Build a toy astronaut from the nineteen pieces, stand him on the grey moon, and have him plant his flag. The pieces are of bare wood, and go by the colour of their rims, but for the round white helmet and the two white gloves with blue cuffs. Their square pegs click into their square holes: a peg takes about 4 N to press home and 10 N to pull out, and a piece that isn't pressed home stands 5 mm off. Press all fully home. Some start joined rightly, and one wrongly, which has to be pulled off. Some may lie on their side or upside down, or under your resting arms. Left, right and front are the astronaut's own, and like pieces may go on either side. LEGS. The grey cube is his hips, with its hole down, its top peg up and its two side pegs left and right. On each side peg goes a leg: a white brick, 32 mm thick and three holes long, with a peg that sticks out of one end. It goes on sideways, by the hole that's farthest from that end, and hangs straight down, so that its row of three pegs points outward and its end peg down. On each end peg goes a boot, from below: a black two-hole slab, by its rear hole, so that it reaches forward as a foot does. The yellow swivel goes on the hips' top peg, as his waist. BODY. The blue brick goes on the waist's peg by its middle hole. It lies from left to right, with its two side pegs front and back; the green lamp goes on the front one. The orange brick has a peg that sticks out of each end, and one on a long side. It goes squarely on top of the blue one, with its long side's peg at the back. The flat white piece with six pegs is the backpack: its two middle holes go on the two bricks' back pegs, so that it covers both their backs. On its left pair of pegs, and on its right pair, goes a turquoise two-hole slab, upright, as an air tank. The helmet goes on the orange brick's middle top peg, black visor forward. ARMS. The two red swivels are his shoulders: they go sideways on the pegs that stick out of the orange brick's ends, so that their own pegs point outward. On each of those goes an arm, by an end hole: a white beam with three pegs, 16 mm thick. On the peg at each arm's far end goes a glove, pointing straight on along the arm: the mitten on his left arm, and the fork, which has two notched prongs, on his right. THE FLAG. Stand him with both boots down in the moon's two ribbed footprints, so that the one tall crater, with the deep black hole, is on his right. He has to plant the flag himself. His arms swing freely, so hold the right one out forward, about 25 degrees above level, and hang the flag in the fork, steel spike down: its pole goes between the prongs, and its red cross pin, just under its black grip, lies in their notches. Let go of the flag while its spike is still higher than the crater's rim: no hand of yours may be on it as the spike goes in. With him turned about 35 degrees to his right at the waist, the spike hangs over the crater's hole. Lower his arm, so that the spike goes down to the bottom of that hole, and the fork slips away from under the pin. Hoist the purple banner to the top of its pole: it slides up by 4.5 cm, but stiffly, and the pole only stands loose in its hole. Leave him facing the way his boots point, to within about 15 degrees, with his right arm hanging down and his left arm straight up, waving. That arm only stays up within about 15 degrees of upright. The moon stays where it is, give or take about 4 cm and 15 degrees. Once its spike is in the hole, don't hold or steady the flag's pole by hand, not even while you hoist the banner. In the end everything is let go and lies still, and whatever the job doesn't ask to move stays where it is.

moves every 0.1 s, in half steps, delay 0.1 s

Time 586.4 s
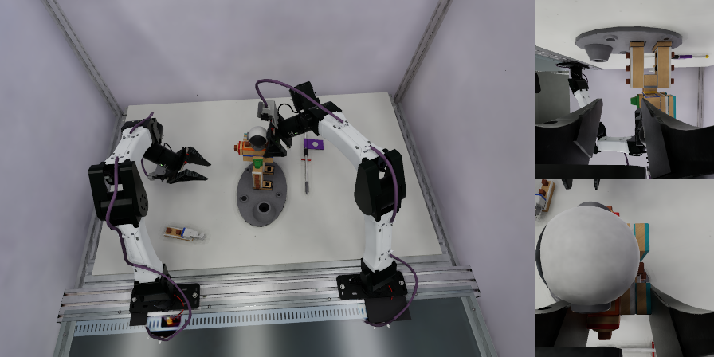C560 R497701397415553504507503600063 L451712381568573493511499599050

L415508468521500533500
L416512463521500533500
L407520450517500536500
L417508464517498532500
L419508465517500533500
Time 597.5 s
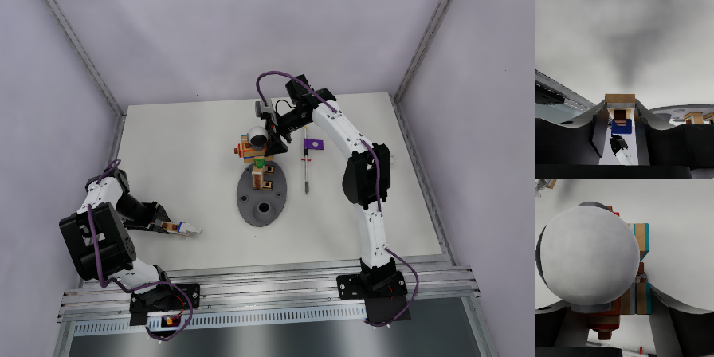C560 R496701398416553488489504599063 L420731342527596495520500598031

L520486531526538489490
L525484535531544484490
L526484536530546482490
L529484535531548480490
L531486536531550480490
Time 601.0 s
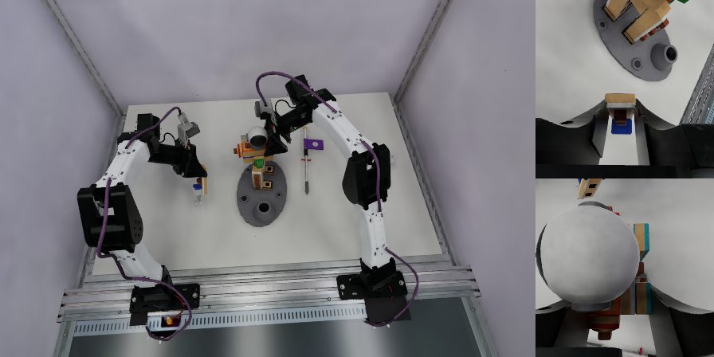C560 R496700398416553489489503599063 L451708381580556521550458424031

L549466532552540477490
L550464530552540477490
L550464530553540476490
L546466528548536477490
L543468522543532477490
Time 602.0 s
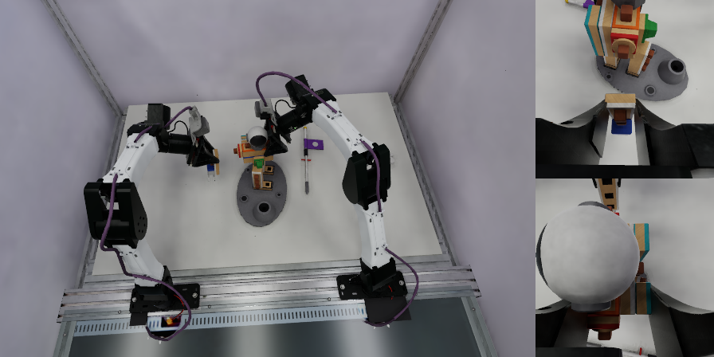C560 R496700398416553489489503599063 L462699389590540516520494402031

L529490513510510485490
L528494508507508486490
L530496502505508487490
L531500496502510488490
L531504493499510488490
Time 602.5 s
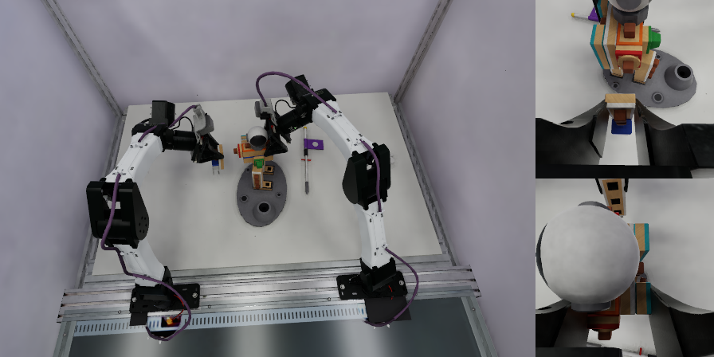C560 R496700398416553489489503599063 L466698391591538516517500401031

L530506491497508487490
L522506491497506489490
L517508493497506489490
L511506492497506489490
L508506493498506490490
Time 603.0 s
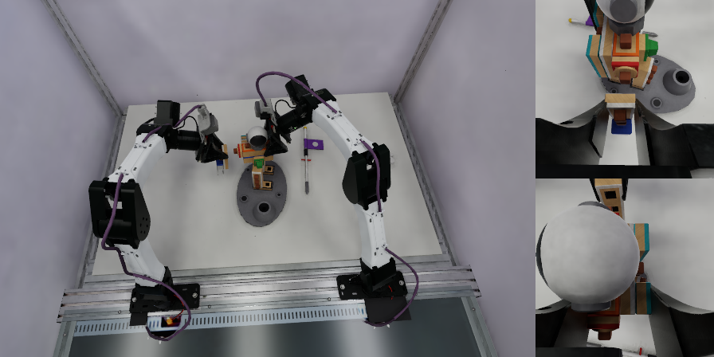C560 R496700398416553489489503599063 L469697391592537515516500401031

L508508493498506490490
L508508493498506490490
L508506493497506492490
L505504494497504492490
L504504497
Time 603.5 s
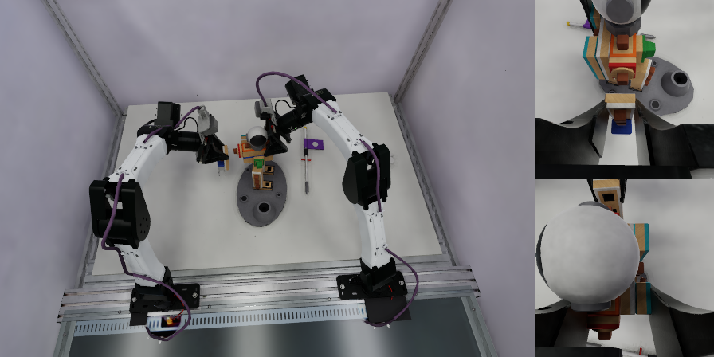C560 R496700398416553489489503599063 L470698390593535513514500401031

L502506501
L499506502
L498504504
hold
hold
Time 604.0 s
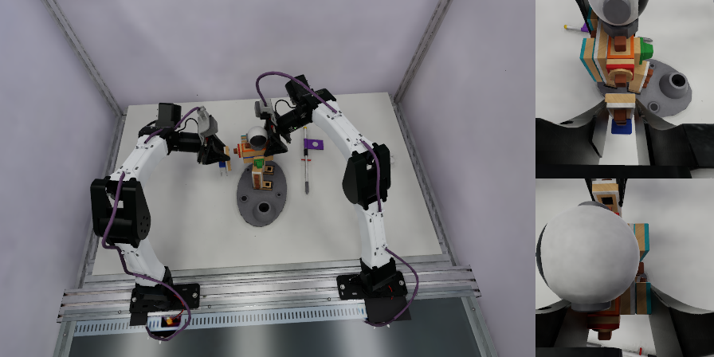C560 R496700398416553489489503599063 L470698390594532512513498401031

hold
L504498502
L508496502
L512496504
L516496504
L514498503
L508498502
hold
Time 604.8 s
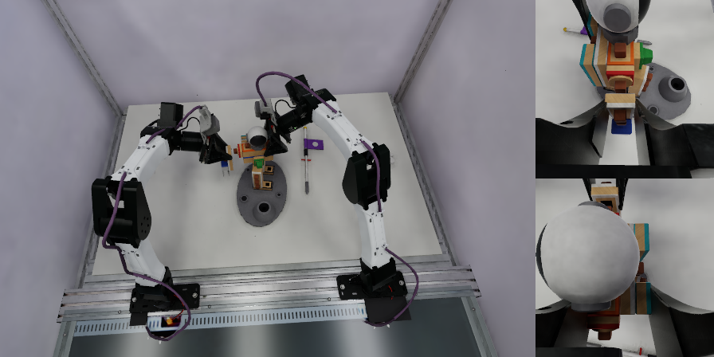C560 R496700398416553489489503599063 L472698390594532511513498401031

hold
hold
L505502503
L508502502499500502490
L512502504
L512504504
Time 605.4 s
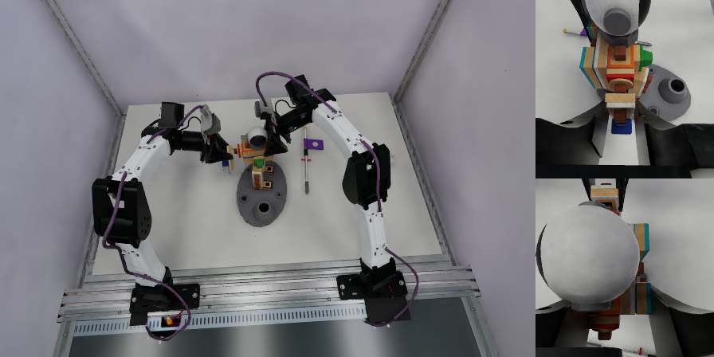C560 R496700398416553489489503599063 L473697390594531511512497401031

L511504506
L510504507
L510502507
L508504506
L508504506
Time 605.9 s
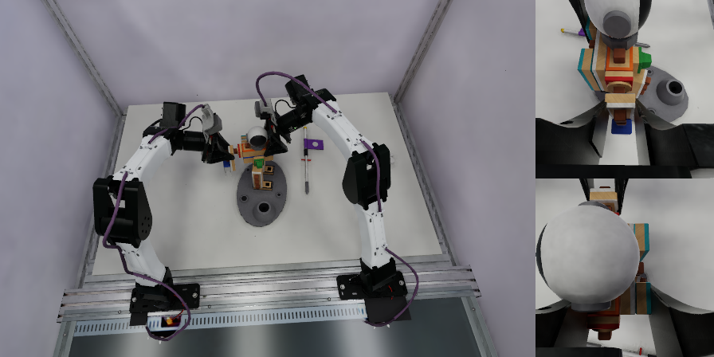C560 R496700398416553489489503599063 L474697390594531511513495401031

L508504506505500503490
L509504505
L505504503
L499504502
L497504501
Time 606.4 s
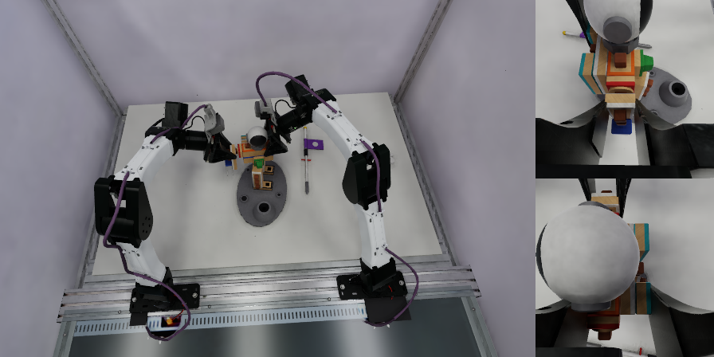C560 R496700398416553489489503599063 L475697391594532511512497401031

L497504501
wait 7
R488492494500496504490 L513498497496504498490
R477484488500492509490 L527492496493508496490
R468480483501490512490 L533488492490510493490
R459474479502486514490 L537484490488514492490
R461474480502488514490 L532486490504512493490
R462476478500488513490 L526488489518512496490
R463478481500488513490 L523488490522510496490
R466478483500488513490 L522490491523510499490
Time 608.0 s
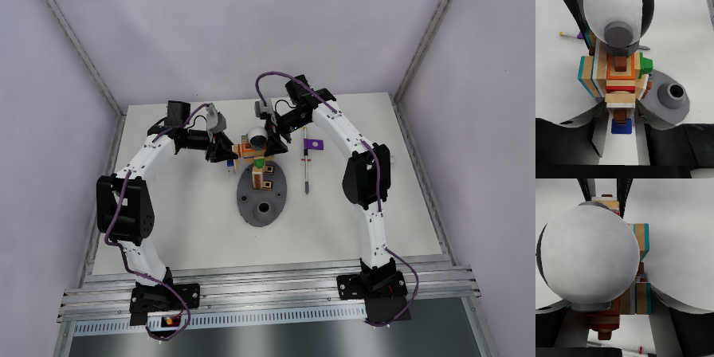C560 R496700398416554489489503599063 L477698391595531510511496401031

R473482486499490511490 L517492493513508500490
R479486489500492509490 L513494496506506501490
R482488491499494506490 L509494496502504501490
R486490493499496506490 L505496498497502501490
R486490493499494506490 L505496498
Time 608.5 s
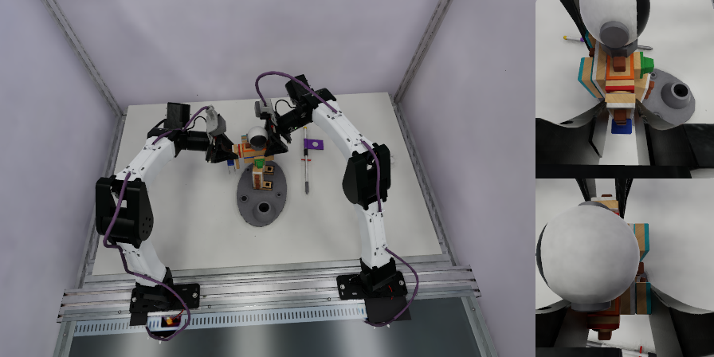C560 R496700398416554489489503599063 L477698391595530510511500401031

R491494495500496504490 L503498499495500502490
R495496497499498502490 L499498502492498503490
R497496501 L497500501492498503490
R497496501 L497500501492498503490
R496496500 L499500502494498503490
R496496500 L499500502494498503490
R496496500 L497500501494498503490
R496496500 L497500501494498503490
R497496501 L499500502495500502490
R497498501
R496498503 L498500504
R496498503 L498500504
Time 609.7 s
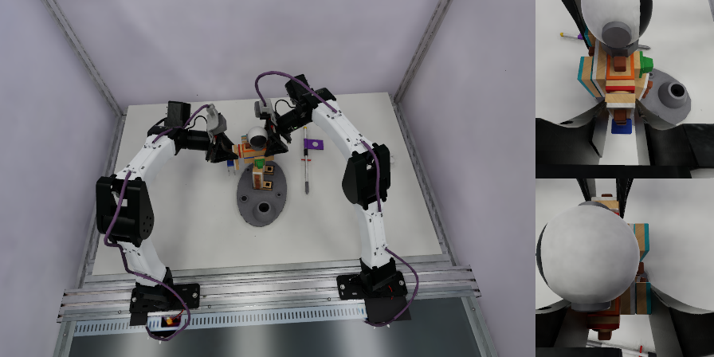C560 R496700398417554489489504599063 L477698391594532510511497401031

R497498501 L498500504
R497498501
hold
hold
L499500502500500500540
L502502501499500502540
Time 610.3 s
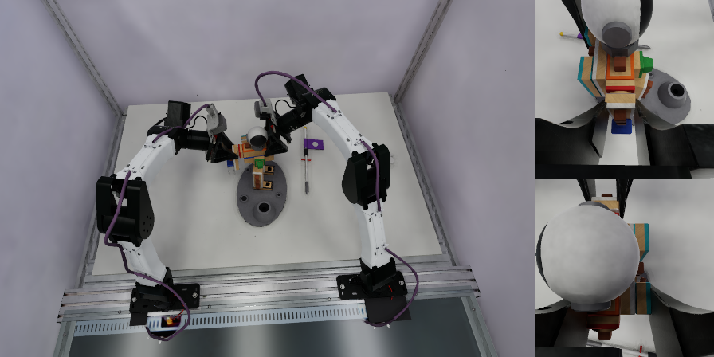C560 R496700398417554488488504599063 L477698391594532510511497401032

L504498502500500500540
L505486498502502496528
L506472505505502491524
L506468514505500487515
L509468522504498484500
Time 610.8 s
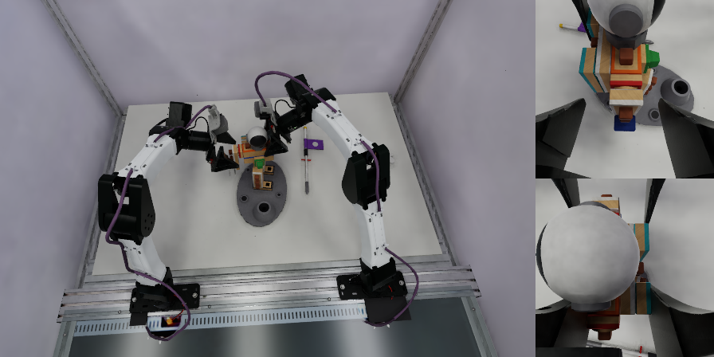C560 R496700397417554488488504599063 L476701392593535511513495401093

L511472526503498481500
L522474518504500484500
L530476511503502486500
L536478500504506488500
L537484494503506490500
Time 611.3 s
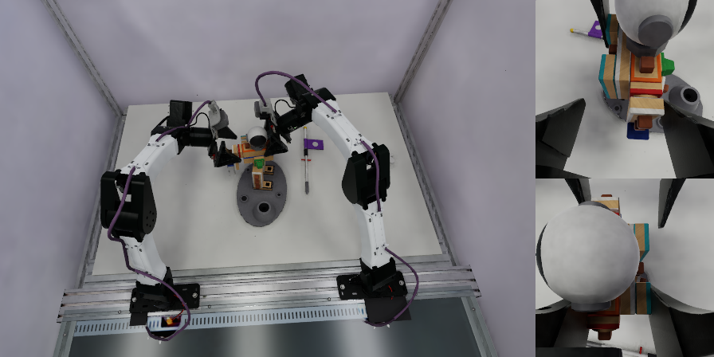C560 R496700397416554488488503599063 L478700397594531515517496402093

L536488492502506492500
L524488492502504492500
L520492492499504493500
L520496492499504493500
L521498490498504495500
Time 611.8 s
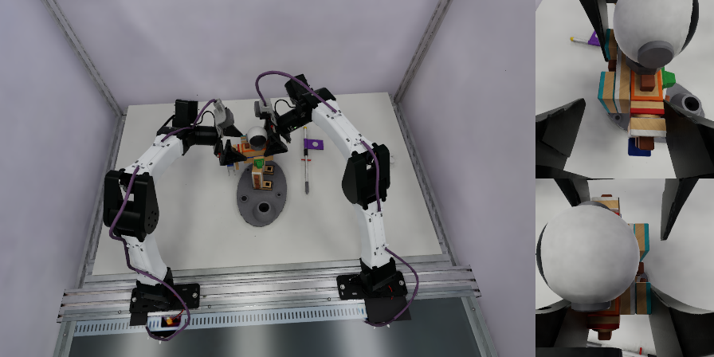C560 R496700397416553488488503599063 L482699398595529514516496401093

L522498489498506495500
L521498486498506495500
L515496488501504494500
L513492489501504494500
L509490487501504494500
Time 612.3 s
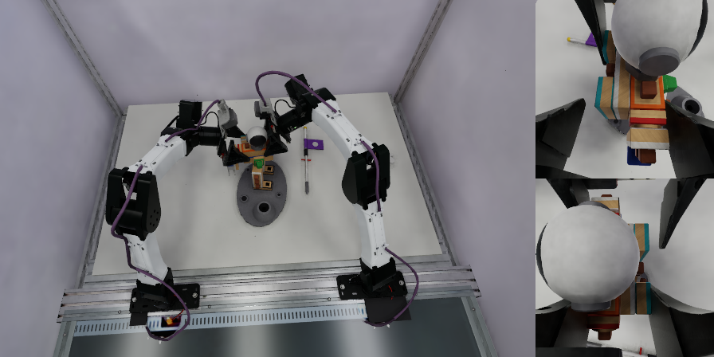C560 R496700397416553488488503599063 L484700398595530513515495401093

L507490486501504494500
L507492486500504496500
L507492486500504496500
L507490486500504496500
L504486488500504496500
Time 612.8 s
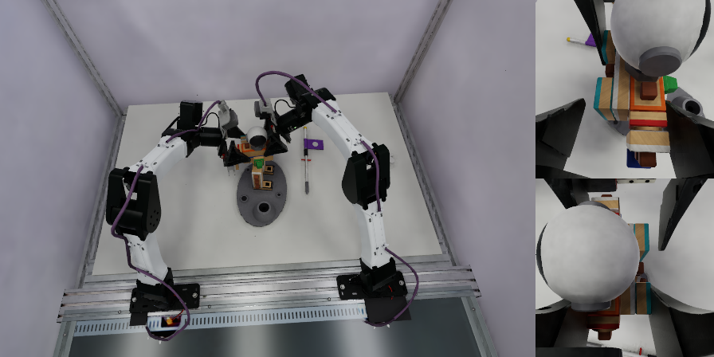C560 R496700397416553488488503599063 L485701397595529513515495401093

L503484490503504495500
L502482492503504495500
L502482492505504496500
L501482494
L500484496
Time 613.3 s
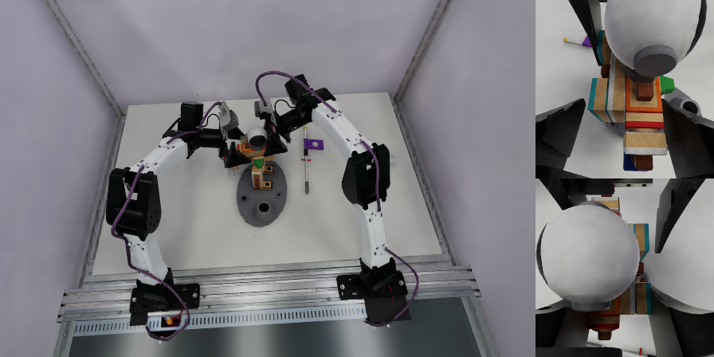C560 R496700397416553488488503599063 L485701397595528512514494401093

L499490497
hold
L499504502
L499506502
L499506502
L499506502
L499506502
L499504502
L499504502
L499504502
L499504502
L499504502497500501460
